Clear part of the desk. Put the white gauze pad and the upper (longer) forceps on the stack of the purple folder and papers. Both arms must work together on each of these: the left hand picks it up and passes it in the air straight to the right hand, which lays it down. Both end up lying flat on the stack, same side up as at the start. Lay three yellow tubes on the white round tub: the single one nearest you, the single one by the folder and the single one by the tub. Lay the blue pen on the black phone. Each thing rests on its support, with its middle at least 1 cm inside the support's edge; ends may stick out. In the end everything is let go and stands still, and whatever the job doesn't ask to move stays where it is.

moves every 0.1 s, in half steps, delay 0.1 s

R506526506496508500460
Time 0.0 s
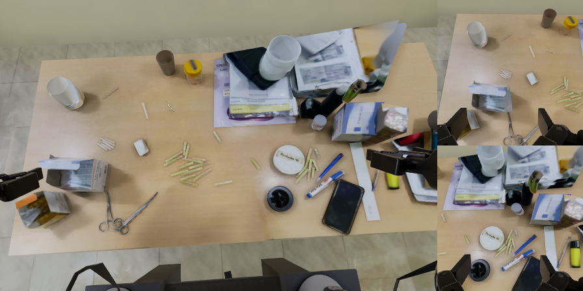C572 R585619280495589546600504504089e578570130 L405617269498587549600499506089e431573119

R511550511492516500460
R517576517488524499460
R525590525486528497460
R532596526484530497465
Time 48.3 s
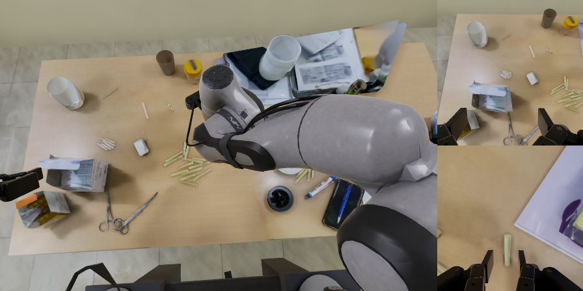C572 R498704322499600500585501553036e557568245 L405617269498587549600499506088e431573119

R506500498
R506500498
R506500498
R506500498
R506500498
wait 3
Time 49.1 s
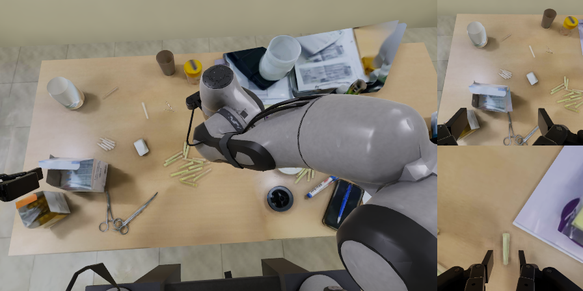C572 R499704322500600499585501553036e557568245 L405617269498587549600499506088e431573119

hold
hold
hold
R498504498
R500510498
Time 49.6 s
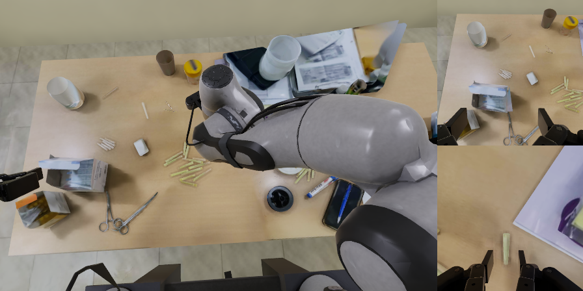C572 R499704321500600499585501553036e557568245 L405617269498587549600499506088e431573119

R500516498500502500500
R500520498
R498520498
R496520500
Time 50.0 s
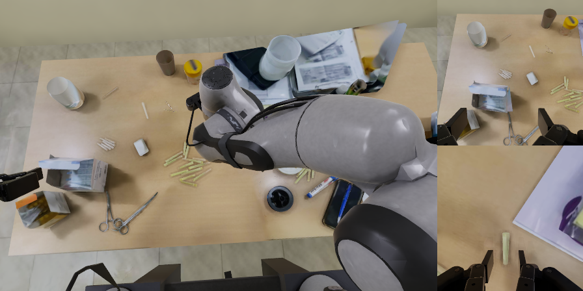C572 R499706321501600498585500553036e556568245 L405617269498587549600499506088e431573119

R494520502
R494518506
R494518506
R492516508
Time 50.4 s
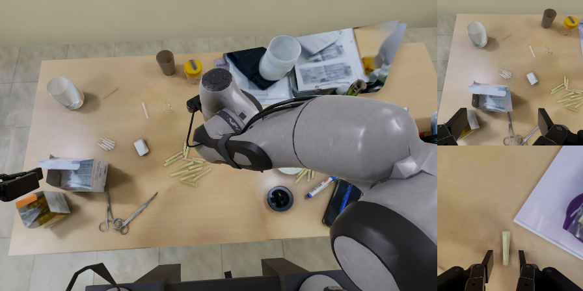C572 R500708320501600497585501553036e556569246 L405617269498587549600499506088e431573119

R492516508
R493516510504504504500
R493516510504504504500
R493516510504504504500
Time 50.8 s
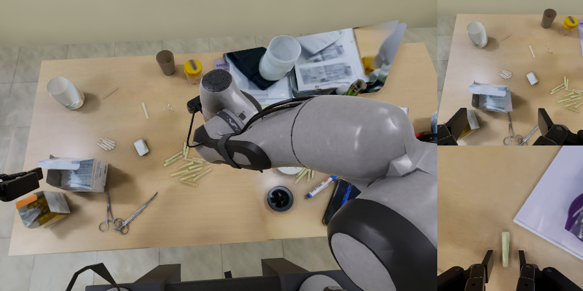C572 R500709320501600496585501553036e556570246 L405617269498587549600499506088e431573119

R490516509504502504500
R490516509504502504500
R490514509504502504500
R491514511506502504500
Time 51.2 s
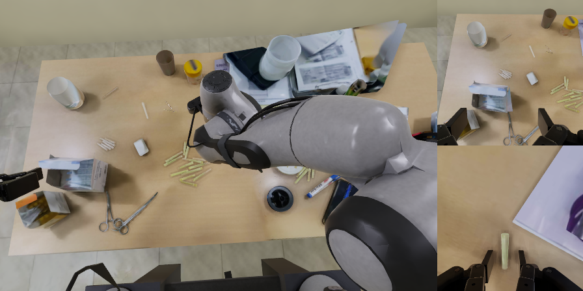C572 R500710320501600496585501553036e556571247 L405617269498587549600499506088e431573119

R491516511506502504500
R492518508506502504500
R500500500500500500500
hold
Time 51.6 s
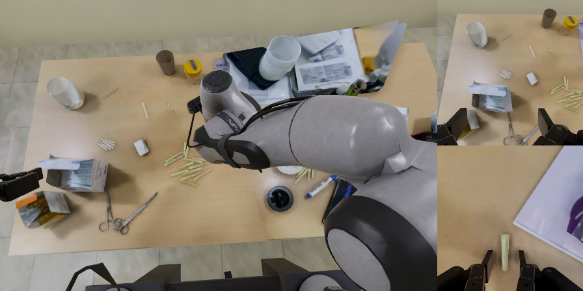C572 R500710320501600496585501553036e555571247 L405617269498587549600499506088e431573119

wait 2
R500498500
R500496500
R500496500500500500464
R500496500500500500464
R500498500500500500467
R500498498500500500476
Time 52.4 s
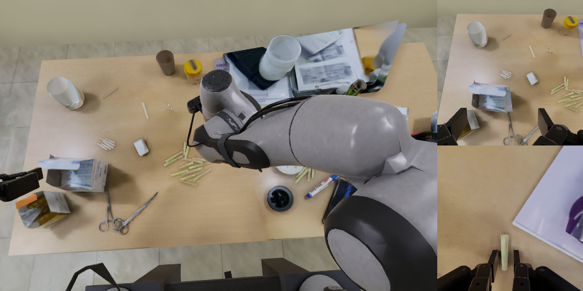C572 R500710320501600496585501553014e555571247 L405617269498587549600499506088e431573119

R500498498500500500486
R500498498500500500495
hold
hold
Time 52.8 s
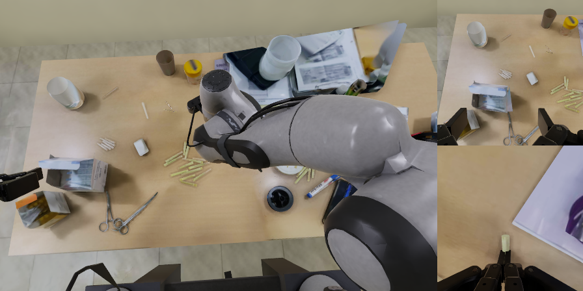C572 R500710320501600496585501553003e555571247 L405617269498587549600499506088e431573119

hold
hold
hold
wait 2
R504484500 L507520514494496500472
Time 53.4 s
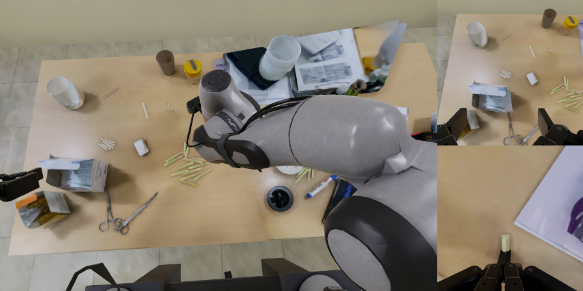C572 R499710320501600496585501553003e556570247 L405617269498587549600499506088e431572120

R506468500 L513540525490494499472
R518450495502506500497 L520564541484490499475
R528438490502514500497 L525578555480486497484
R535434482500518500497 L527584561478486497494
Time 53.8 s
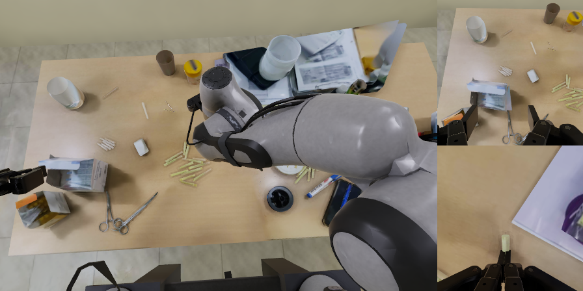C572 R501705321501600497586500552003e557568245 L406623271496590544600500509059e431567125

R552444469500526502497 L530586564478486495500
R564454458500532502497 L530582568478486495500
R576462454500536502497 L530578570478484495500
R583474451502538502497 L530578570478484493500
